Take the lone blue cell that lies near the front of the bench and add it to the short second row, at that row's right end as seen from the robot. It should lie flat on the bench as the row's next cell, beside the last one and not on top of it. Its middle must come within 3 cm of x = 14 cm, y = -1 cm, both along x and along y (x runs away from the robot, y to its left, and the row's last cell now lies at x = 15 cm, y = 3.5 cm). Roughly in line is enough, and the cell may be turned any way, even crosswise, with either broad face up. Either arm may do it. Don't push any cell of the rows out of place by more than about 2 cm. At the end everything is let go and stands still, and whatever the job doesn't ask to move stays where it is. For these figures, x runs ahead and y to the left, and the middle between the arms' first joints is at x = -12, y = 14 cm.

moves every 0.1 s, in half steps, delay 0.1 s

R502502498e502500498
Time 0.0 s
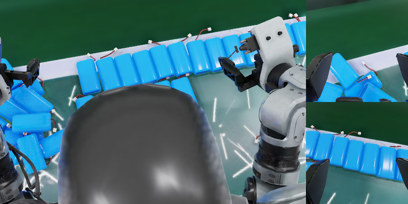C571 R546665329464560571591504542082e551655261 L442667326510559580599498490082e453654254

R511508494499498494500e512500492
R524516488498494488500e525500482
R537522484497490479500e539498474
R544528477498486475500e549494464
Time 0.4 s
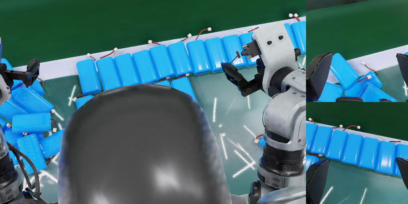C571 R549668326465564568589500545082e555655258 L442667326510559580599498490082e453654254

R550532470496482473500e558488455
R551532462496478473500e563480448
R550528456496476475500e568470443
R545522451495474479500e569458441
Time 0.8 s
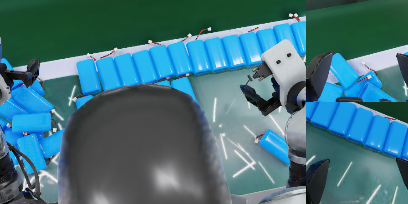C571 R558675318469573561582488556082e565651249 L442667326510559580599498490082e453654254

R539516448495472483500e568448443
R534510445496472487500e564438444
R526504443495474493500e558428447
R517496444496476497500e552422456
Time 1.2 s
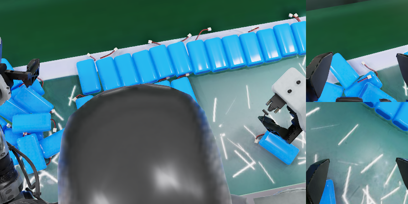C571 R565679306467580549569485571082e577640239 L442667326510559580599498490082e453654254

R511488449495480503500e544418465
R506484454495484507500e538418476
R500478464496490512500e531420485
R497476469498494514500e524424492
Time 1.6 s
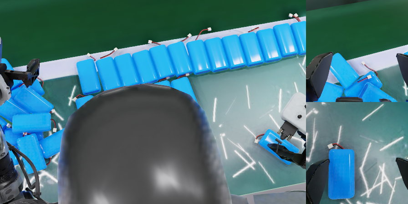C571 R565679295459583539559492580082e584626233 L442667326510559580599498490082e453654254

R498476477498498514500e518432499
R498476488498502512500e513442504
R499478494500504510500e509454506
R502482500501506508500e505464505
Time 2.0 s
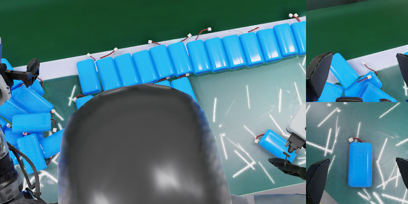C571 R563677290452581534559500581082e587616233 L442667326510559580599498490082e453654254

R505486505503504505500e503476505
R507488509e502488502
R509492508
R511494508
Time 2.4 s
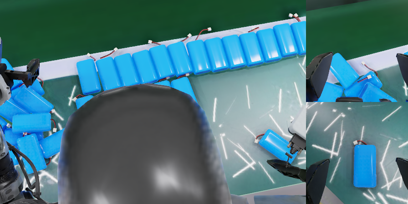C571 R563676289450579535559502581082e588613234 L442667326510559580599498490082e453654254

R511494508
R511494508
R511494508
R511494508
R509496506
R508498503
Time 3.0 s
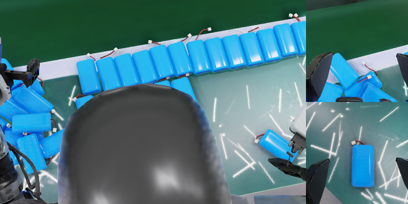C571 R563675290451579536560501580082e588612234 L442667326510559580599498490082e453654254

hold
hold
R500514502
R500528502
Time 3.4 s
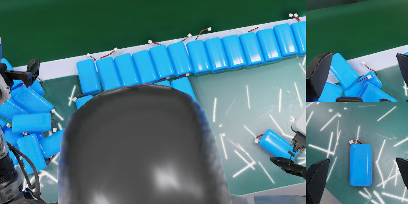C571 R564675290451579537560500580082e588613234 L442667326510559580599498490082e453654254

R500540500498500500493
R503540496498500498493
R503536496
R501528496
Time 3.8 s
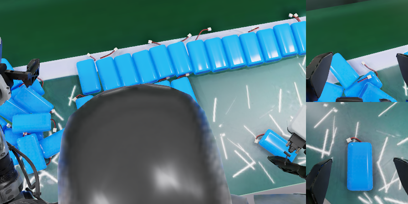C571 R564681291451579537561501579075e588616235 L442667326510559580599498490082e453654254

R500522498
R498520498498500500493
R498518500498500500493
R498520498
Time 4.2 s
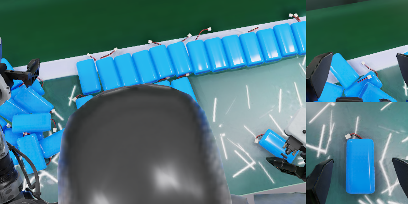C571 R564684291451579537561501579069e588619236 L442667326510559580599498490082e453654254

R500520498
R500514498
R498506498
hold
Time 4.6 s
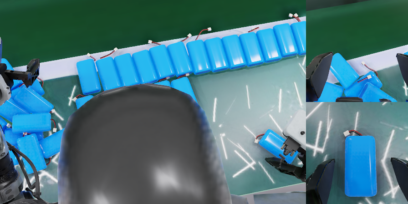C571 R564687291451580536561501579069e587620237 L442667326510559580599498490082e453654254

hold
hold
hold
hold
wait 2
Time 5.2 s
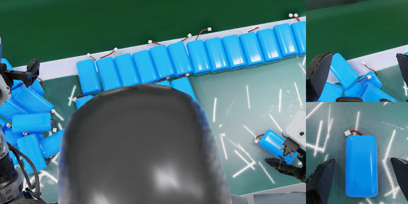C571 R564687291451580536561501579069e587621237 L442667326510559580599498490082e453654254

R500500500500500500460
R500500500500500500460
R500500502500500500460
R502500502502500500465
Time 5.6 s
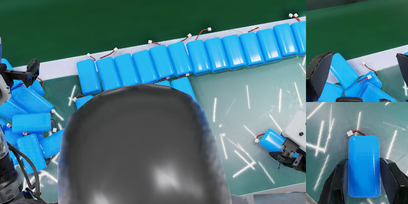C571 R564687291451580536560501580036e587621236 L442667326510559580599498490082e453654254

R502500502502500500465
R502500502502500500465
R501484504
R499466504
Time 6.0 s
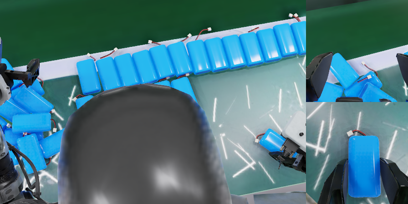C571 R564686291451579536560501580036e587620237 L442667326510559580599498490082e453654254

R487454514
R478452523
R481468519
R491484507
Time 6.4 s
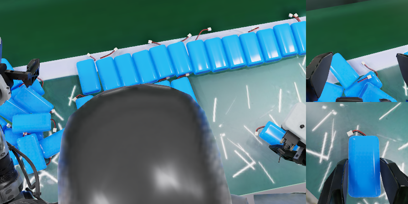C571 R562680293451579537560500580036e588617237 L442667326510559580599498490082e453654254

R498494502
hold
hold
R488494512500510500490
R474492524500518500490
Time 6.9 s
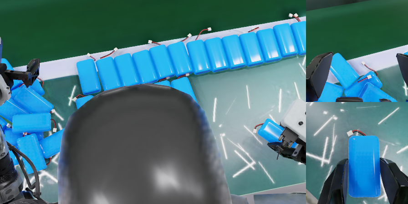C571 R561679294452579538562500579036e588617238 L442667326510559580599498490082e453654254

R455492537498528500490
R446494542496534501490
R441500539494540501490
R441504535492542501490
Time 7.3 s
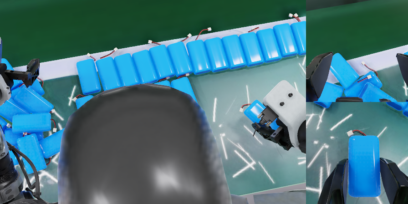C571 R553677304461578549577498564036e587623245 L442667326510559580599498490082e453654254

R440510533490540500490
R440514529490538498490
R443518527490536498490
R454520523490534496490
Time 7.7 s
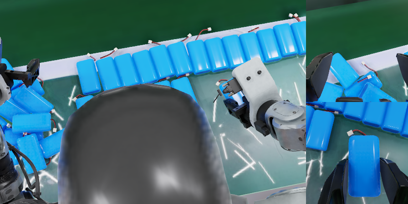C571 R541677313473577557590500543036e581636255 L442667326510559580599498490082e453654254

R467516517492524497490
R480524511494514497490
R487528508496506497490
R488528510500504498490
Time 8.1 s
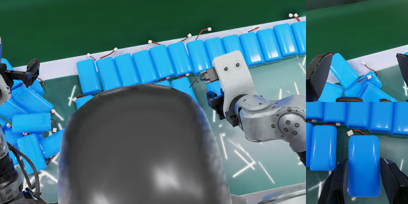C571 R536681314481581556595500532036e574644260 L442667326510559580599498490082e453654254

R488520512
R488514512504502501490
R490510511
R492510509
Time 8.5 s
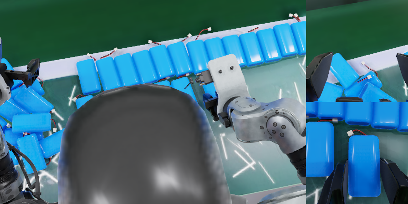C571 R536685315483581557596499529036e572646260 L442667326510559580599498490082e453654254

R493510507
R493512505
R493508503
R494504501
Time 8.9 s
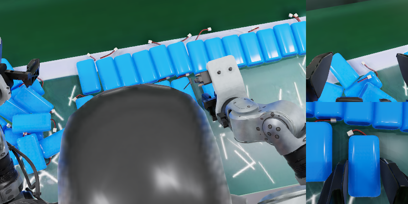C571 R536687316483580558596499529036e572646260 L442667326510559580599498490082e453654254

R494504501
R494504501
R494504501
R494504501
R494504501
R494502501
R494502501
R494504501
R494504499
R494502501
R494504501
R494504499
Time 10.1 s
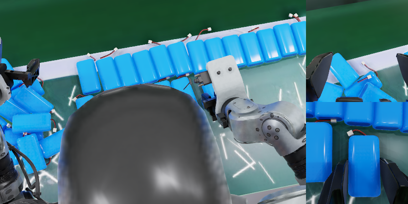C571 R536687316483580558596499529036e572646260 L442667326510559580599498490082e453654254

R494504501500498502514
R494504501500498502512
R494502499500498500509
R496502497
R494502497
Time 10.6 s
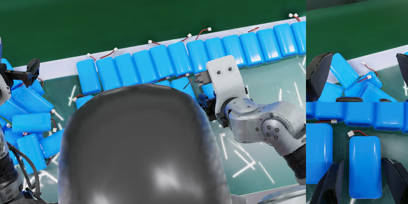C571 R535687317483579558596500529046e572646260 L442667326510559580599498490082e453654254

R494502497
R496484497
R496468497
R497448491500498502518
R502436490502498502518
R506440487502496502526
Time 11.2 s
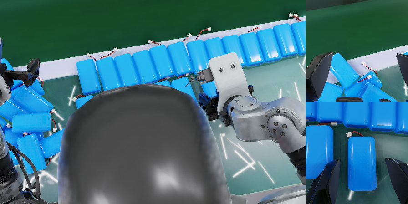C571 R537681315484580558596499528063e572645260 L442667326510559580599498490082e453654254

R507448485502494502519
R502466490502496502509
R497484493
R494494497
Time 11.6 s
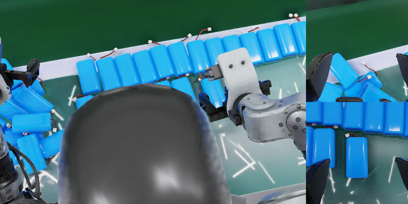C571 R538674314483580558596499529081e575643261 L442667326510559580599498490082e453654254

R496496499
R496498499
R496498499
R496498499
